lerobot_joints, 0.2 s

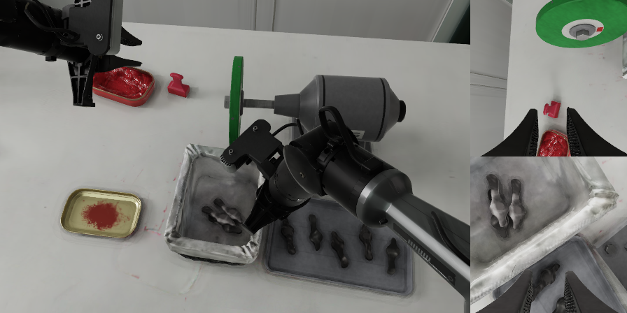R joints 38 99 -70 -2 49 -15, 311 -68 120, 25 15 -96, 79 -61 11, 24. L joints -5 97 -88 -40 56 106, 433 154 276, 48 -53 -70, -83 -3 -55, 22. Camera 1 -38 724, 53 6 -85, 10 -99 0
{"right_j1.pos": 37.9, "right_j2.pos": 99.1, "right_j3.pos": -70.1, "right_j4.pos": -1.8, "right_j5.pos": 48.9, "right_j6.pos": -14.8, "right_grip.pos": 24, "left_j1.pos": -5.3, "left_j2.pos": 96.7, "left_j3.pos": -88.4, "left_j4.pos": -39.8, "left_j5.pos": 56.3, "left_j6.pos": 106.1, "left_grip.pos": 22}

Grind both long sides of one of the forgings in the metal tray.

{"right_j1.pos": 34.4, "right_j2.pos": 98.3, "right_j3.pos": -65.7, "right_j4.pos": 2.8, "right_j5.pos": 48.7, "right_j6.pos": -9.2, "right_grip.pos": 24, "left_j1.pos": -5.3, "left_j2.pos": 96.7, "left_j3.pos": -88.4, "left_j4.pos": -39.8, "left_j5.pos": 56.3, "left_j6.pos": 106.1, "left_grip.pos": 23}
